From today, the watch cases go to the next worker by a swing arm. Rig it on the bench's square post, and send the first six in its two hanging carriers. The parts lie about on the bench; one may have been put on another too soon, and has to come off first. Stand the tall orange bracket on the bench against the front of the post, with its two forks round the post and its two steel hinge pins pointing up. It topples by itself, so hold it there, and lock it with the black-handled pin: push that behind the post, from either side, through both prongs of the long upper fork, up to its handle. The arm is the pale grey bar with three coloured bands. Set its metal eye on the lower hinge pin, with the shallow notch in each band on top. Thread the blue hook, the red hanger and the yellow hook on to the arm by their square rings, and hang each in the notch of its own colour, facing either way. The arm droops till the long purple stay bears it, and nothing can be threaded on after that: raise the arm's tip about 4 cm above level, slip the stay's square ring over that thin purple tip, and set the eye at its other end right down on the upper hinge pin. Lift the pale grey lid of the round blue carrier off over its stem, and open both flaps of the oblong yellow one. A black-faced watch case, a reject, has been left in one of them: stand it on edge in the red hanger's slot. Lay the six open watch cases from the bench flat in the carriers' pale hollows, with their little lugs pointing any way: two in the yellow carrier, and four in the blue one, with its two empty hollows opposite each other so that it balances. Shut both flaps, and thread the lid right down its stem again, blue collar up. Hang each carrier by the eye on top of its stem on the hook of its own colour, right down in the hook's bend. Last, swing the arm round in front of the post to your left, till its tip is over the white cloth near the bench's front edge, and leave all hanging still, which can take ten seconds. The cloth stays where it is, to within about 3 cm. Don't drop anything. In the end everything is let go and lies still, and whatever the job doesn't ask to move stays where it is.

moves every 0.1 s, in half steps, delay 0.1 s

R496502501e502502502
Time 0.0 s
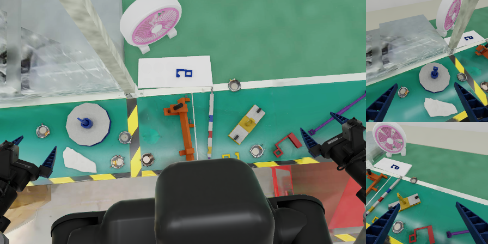C581 R599729289461557573589502545101e594702183 L395729274524556579596500471101e420706173

R483506508500494500500e503504508
R463514518500488502500e508510519
R444520527500480502500e512514530
R426526531498474500500e515516538
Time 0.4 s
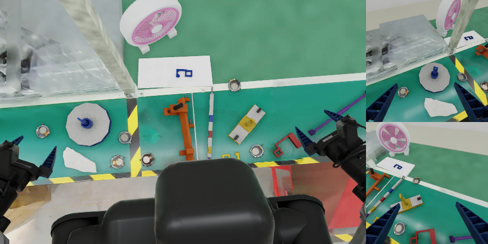C581 R594731291457557570586503550101e595703186 L395729274524556579596500471101e420706173

R409528533498470498500e516520546
R395528533500464498500e517520555
R383530530501458496500e518520563
R376532523499454494500e519518571
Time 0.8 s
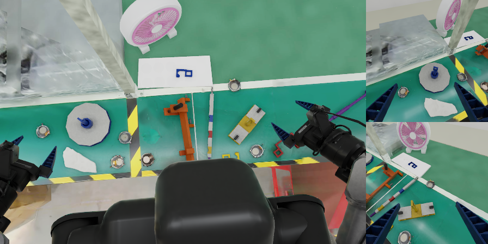C581 R575737298444558558573502568101e598707195 L395729274524556579596500471101e420706173

R371532516501452490500e519516575
R372534506502450486500e516512579
R376536494502446484500e514508582
R383536483505444480500e513504584
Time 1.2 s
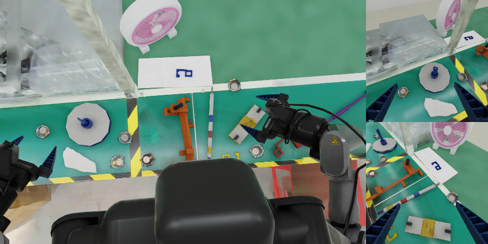C581 R550745300432564537545497589101e601710210 L395729274524556579596500471101e420706173

R399540473505444476500e511498584
R414544465508444473500e510492582
R432550461508446471500e508488582
R453552458508446469500e508482580
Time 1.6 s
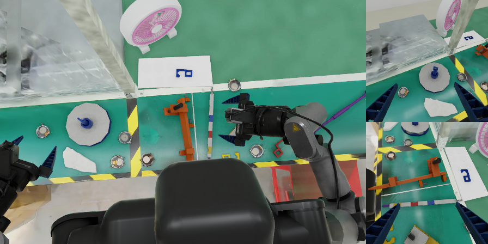C581 R530754294435575513506488599101e604709226 L395729274524556579596500471101e420706173

R475554459510448465500e507478575
R495554463511450463500e505474571
R510552467510452465500e504470567
R527548477510456465500e504468561
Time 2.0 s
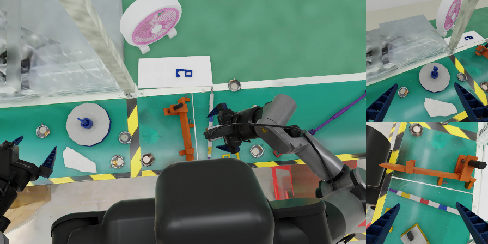C581 R526766285454589498467485593101e605705241 L395729274524556579596500471101e420706173

R542546483510462465500e503468553
R552540490512464467500e504466547
R557536493510468467500e505466541
R557528499510472471500e501470536
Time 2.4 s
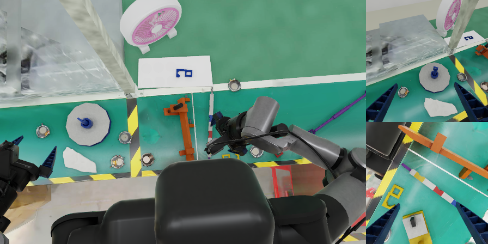C581 R535775282477597496440489579101e606698251 L395729274524556579596500471101e420706173

R554522503507476475500e502472529
R552516505507480477500e503476525
R543512508506484481500e502480518
R531508506503490488500e502484512
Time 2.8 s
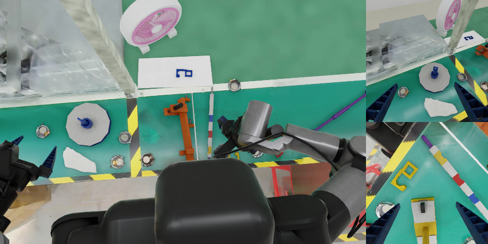C581 R545779282495600499427497568101e606693257 L395729274524556579596500471101e420706173

R520504505501494492500e503490506
R512502503e502496502
hold
hold
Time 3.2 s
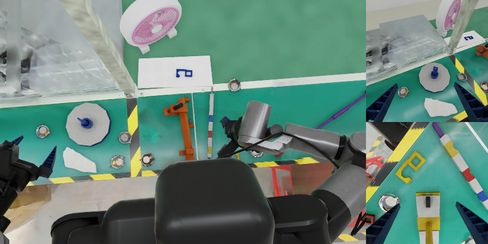C581 R549780283500600500424500565101e606692258 L395729274524556579596500471101e420706173

hold
hold
R500512500500500500465
R500524500500500500465
R498524498500500502479
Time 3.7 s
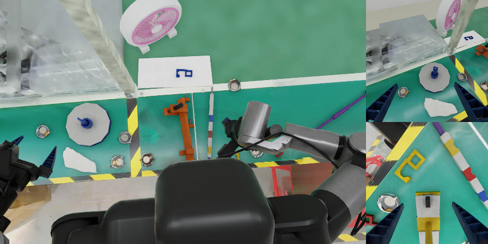C581 R549782283500600500424500565079e606692258 L395729274524556579596500471101e420706173

R498524498e497492512
R498526498e494492517
R506520503
R502510502500500498460
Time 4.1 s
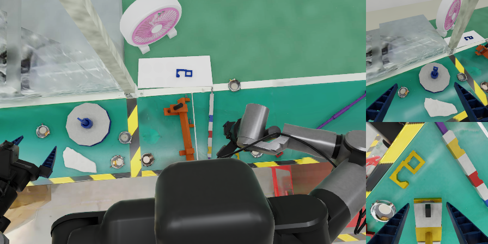C581 R549787283499600500424499565067e605692260 L395729274524556579596500471101e420706173

R498502500500500500460
R498500500500500500460
R498500500500500500460
R500500500500500500460
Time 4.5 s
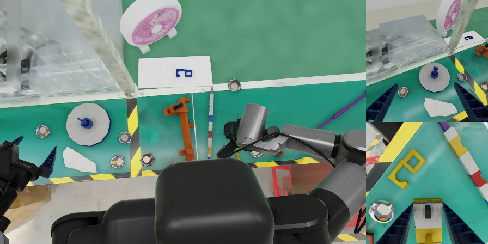C581 R549787283500600500424500565049e605692260 L395729274524556579596500471101e420706173

R500500500500500500460
R498494500489500509490
R498488500479500520490
R505486507477504521490
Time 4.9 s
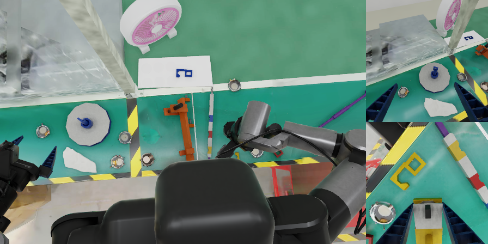C581 R548787282495600494423500564049e605691260 L395729274524556579596500471101e420706173

R507486509477504519490
R507486511477504519490
R507486511477502519490
R507492511489502511490
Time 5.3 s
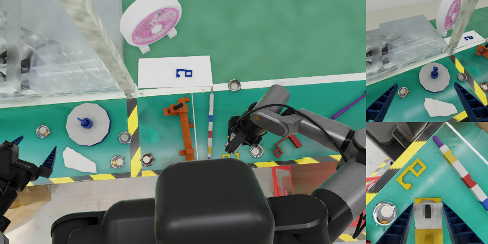C581 R549784282480595476424500564049e607688260 L395729274524556579596500471101e420706173

R503498508
R498498502500502500517
R498498502500502500517
R498498502500500502514
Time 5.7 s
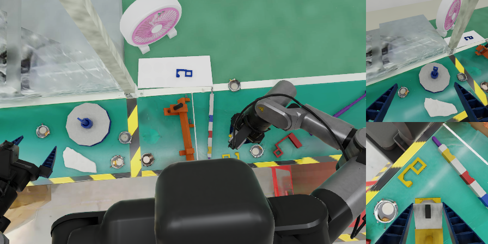C581 R550783283477594473424500565057e607687261 L395729274524556579596500471101e420706173

R498498502
hold
hold
hold
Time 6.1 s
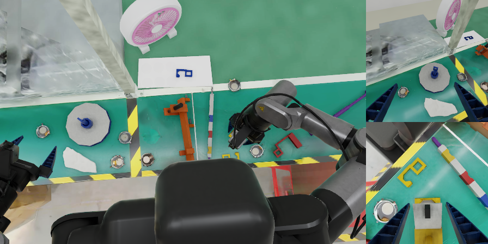C581 R549783283477593473424500565065e607687261 L395729274524556579596500471101e420706173

R500500502511500491500
R500500502521500480500
R497498494523498479500
R497498496525498481500
R499498496525496481500
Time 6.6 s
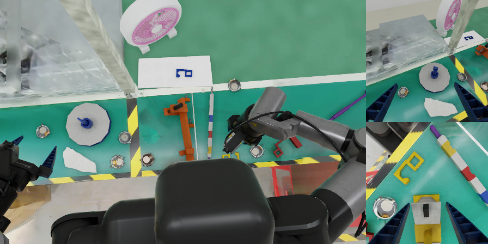C581 R550783284489599488425500567065e607687261 L395729274524556579596500471101e420706173

R497498494523496481500e486504514
R493498493523498481500e477510519
R495498495523496479500
R493500493511496489500
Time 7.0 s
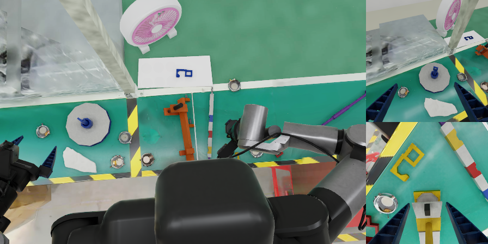C581 R551783285505600506425500567065e605688263 L395729274524556579596500471101e420706173

R491500493
R498498500500500500460
R500498500500500500460
R500500500502500500460
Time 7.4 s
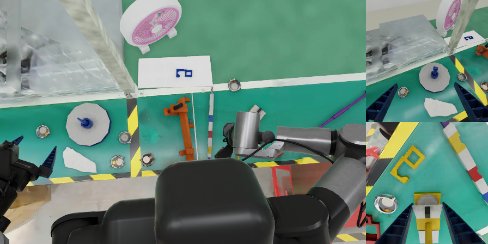C581 R550783284507599509425500566050e603690263 L395729274524556579596500471101e420706173

R498500500502500500460
R498500500500498500460
R500498500500498500460
R500494500487500510490
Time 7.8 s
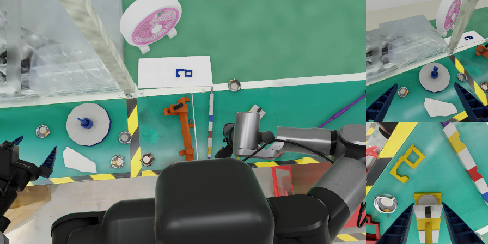C581 R550783284507599510424499565050e604690263 L395729274524556579596500471101e420706173

R502488502475500521490
R510484513475502523490e528448506
R512484516475504523490e520456505
R512486516473502521490
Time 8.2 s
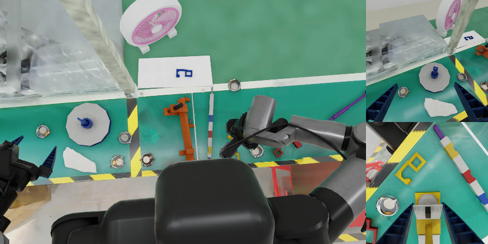C581 R549781283492599491424500564050e607684263 L395729274524556579596500471101e420706173

R512486518475502521490
R512486520475504523490
R512488518473504523490
R512492516473504523490
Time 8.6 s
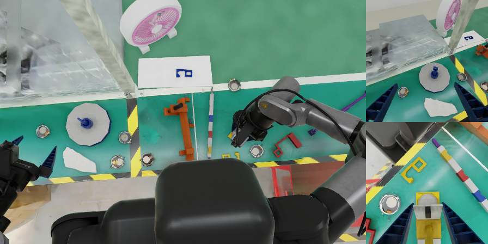C581 R551778285475593471423500564050e608681264 L395729274524556579596500471101e420706173

R508492513473504525490
R508492513471502523490
R508494515471502523490
R500496512484502514490
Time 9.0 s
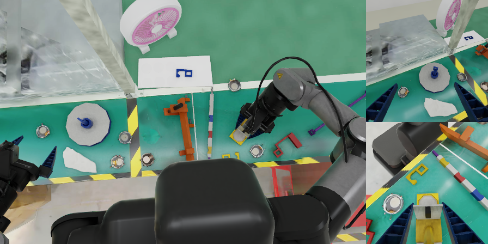C581 R553776287460579453424500565050e603686267 L395729274524556579596500471101e420706173

R497500508e488498513
R498500502500500500517e499490506
R504500502500500498517
R504498502500500498514
